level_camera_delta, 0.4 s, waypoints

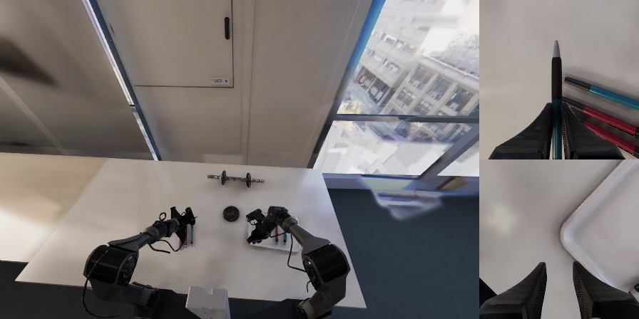R 85 865 344, -30 95 -6, 76 28 58, 29. L -269 882 432, 7 85 52, 40 45 -79, 9. Camera 952, 1 71 71, 100 -1 0

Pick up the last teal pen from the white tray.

R540502517503529490501 L483497504482463493491
